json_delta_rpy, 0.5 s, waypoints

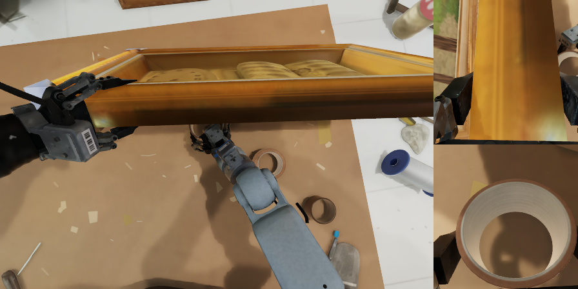R 549 109 42, 55 53 -64, 70 -72 0, 89. L 515 194 367, 54 -56 -63, -81 -14 -57, 66. Camera 436 52 701, 8 0 -100, 13 -99 1

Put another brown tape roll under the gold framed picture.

{"right": {"position": {"x": 10.8, "y": 9.5, "z": -16.0}, "rotation": {"roll": 0.0, "pitch": 0.1, "yaw": -0.2}, "grip": 0.47}, "left": {"position": {"x": 0.1, "y": 0.9, "z": 0.5}, "rotation": {"roll": 0.0, "pitch": -0.1, "yaw": -0.1}, "grip": 0.28}}
